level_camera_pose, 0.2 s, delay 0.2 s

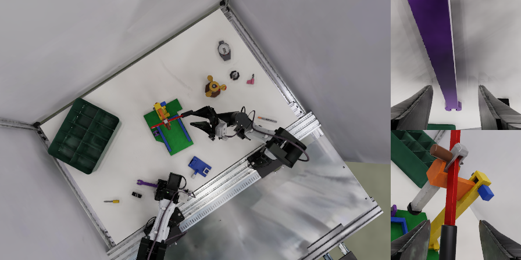R -8 1204 140, -98 -17 -14, -1 -59 81, 49. L -180 1408 -175, -24 97 3, -19 -2 -98, 42. Camera 1425, 0 100 8, 100 0 0
R498801285402483486499441581049 L455852206476597503481498402042

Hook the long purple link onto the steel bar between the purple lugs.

R498801285403483486499441581049 L455853208476597505481501402043
